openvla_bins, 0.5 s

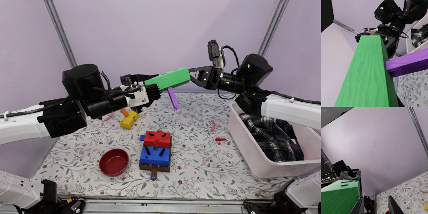R 85 -109 484, -97 -22 -4, 1 -22 98, 35. L -11 -66 439, 86 -37 36, 28 92 27, 44. Camera 649, -1 -77 -64

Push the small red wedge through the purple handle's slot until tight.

126 133 179 130 175 121 85 127 127 127 129 129 128 0
